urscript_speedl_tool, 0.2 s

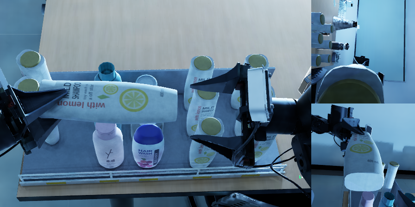R 90 533 314, -100 0 5, 5 -11 99, 84. L -128 531 325, 84 1 54, 0 -100 1, 39. Camera 872, 3 85 52, 100 -4 0

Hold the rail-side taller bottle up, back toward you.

speedl(in_tool([-0.006, 0.020, 0.072, 0.06, 0.00, 0.10]), a=5) # right
rq_move(0) # right
speedl(in_tool([0.000, 0.000, 0.000, 0.00, 0.00, 0.00]), a=5) # left
rq_move(255) # left
